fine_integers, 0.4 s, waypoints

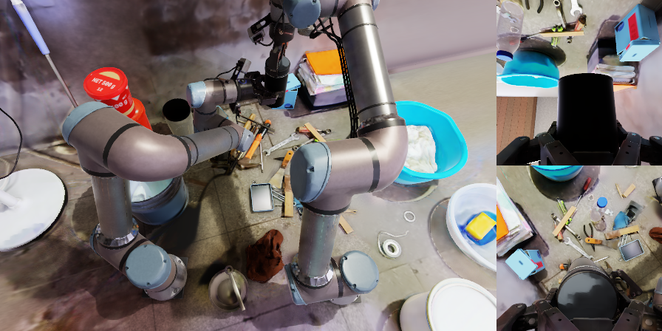R 595 -63 437, 0 -1 -100, -95 31 0, 83. L 597 -71 352, 41 -88 -23, 91 42 0, 78. Camera -146 29 1061, 50 -1 -86, 2 -100 2
59527,-6304,43652,18385,-25405,34,8336,59744,-7110,35222,10029,15820,-8006,7795

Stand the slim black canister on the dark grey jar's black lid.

59438,-6315,43860,25577,-18139,40,4374,59735,-7037,35188,10029,15820,-8006,3718
